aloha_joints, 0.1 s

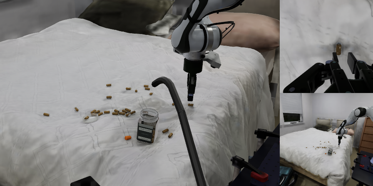R joints -22 45 -8 -103 13 149 -68, 563 -315 69, 3 1 -100, -48 88 -1, 24. Camera -73 971 687, 52 -76 -39, -82 -57 0
[-0.376, 0.777, -0.141, -1.804, 0.223, 2.596, -1.190, 0.27]

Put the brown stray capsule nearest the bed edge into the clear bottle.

[-0.367, 0.782, -0.153, -1.789, 0.204, 2.566, -1.180, 0.27]
